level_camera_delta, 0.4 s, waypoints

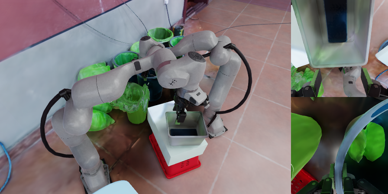R -3 941 1097, -1 100 -1, 32 1 95, 15. L 149 710 543, -9 100 -1, 0 -1 -100, 76. Camera 1236, 0 72 69, 100 0 0

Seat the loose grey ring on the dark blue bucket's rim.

R497516500499500499485 L508482508502498502499
